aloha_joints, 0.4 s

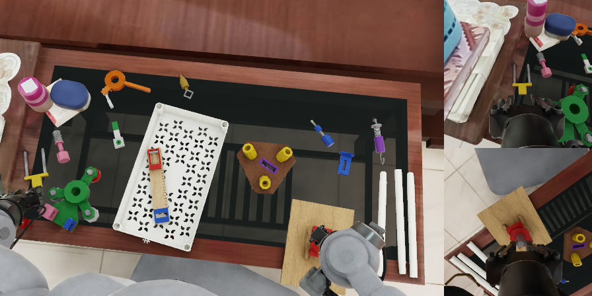R joints -44 43 -30 111 -69 15 -69, 324 -161 86, 22 1 -98, 26 96 7, 20. L joints 78 -8 35 -106 -111 -32 -27, 144 505 46, 38 28 -88, 59 -81 0, 38. Camera 120 -5 1193, 26 12 -96, 43 -90 0
[1.353, -0.133, 0.611, -1.844, -1.935, -0.551, -0.468, 0.44, -0.770, 0.758, -0.531, 1.929, -1.212, 0.258, -1.211, 0.23]

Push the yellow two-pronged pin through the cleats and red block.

[1.348, -0.156, 0.606, -1.828, -1.929, -0.561, -0.484, 0.43, -0.753, 0.751, -0.564, 1.923, -1.206, 0.241, -1.203, 0.00]
